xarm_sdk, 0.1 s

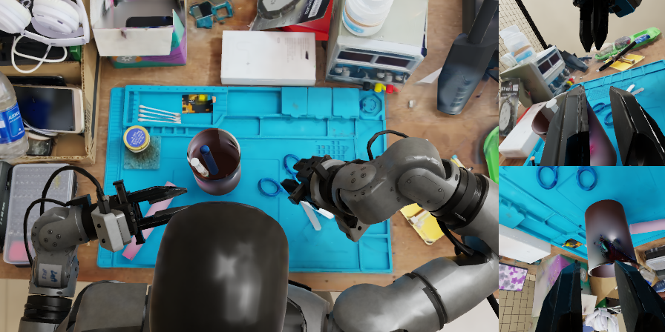R 203 -55 151, 28 47 -84, -81 58 5, 25. L 159 92 146, 31 -95 7, -84 -31 -43, 18. Camera 0 -13 955, 26 2 -97, 8 -100 0
right.set_servo_cartesian([203.4, -55.0, 150.6, 176.4, 33.2, -127.3])
right.set_gripper_position(264)
left.set_servo_cartesian([158.8, 92.1, 146.5, -80.5, -63.8, -170.3])
left.set_gripper_position(190)

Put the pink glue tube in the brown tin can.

right.set_servo_cartesian([203.3, -55.2, 150.3, 176.4, 33.2, -127.3])
right.set_gripper_position(269)
left.set_servo_cartesian([155.6, 95.6, 139.3, -95.9, -56.4, -161.9])
left.set_gripper_position(192)
